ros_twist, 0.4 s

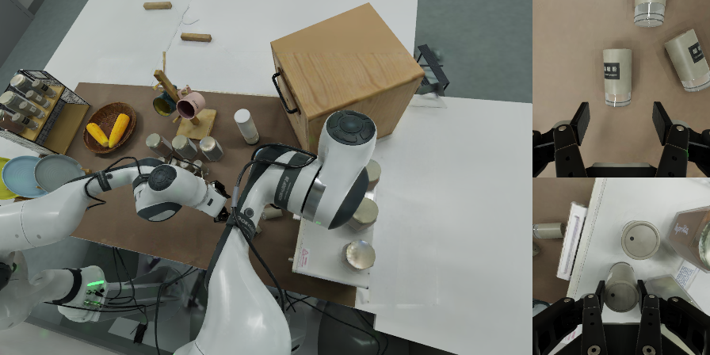R 441 -594 268, -3 0 -100, 32 -95 -1, 40. L 405 -246 92, 7 -16 -99, -92 -38 0, 67. Camera 246 -572 936, 31 23 -92, 20 -96 -17

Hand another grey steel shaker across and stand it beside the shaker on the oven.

right_twist: {linear: {x: 0.000, y: 0.000, z: -0.003}, angular: {x: 0.01, y: 0.02, z: 0.00}}
right_gripper: {position: 0.000}
left_twist: {linear: {x: 0.000, y: 0.000, z: -0.005}, angular: {x: 0.00, y: 0.00, z: -0.01}}
left_gripper: {position: 0.068}
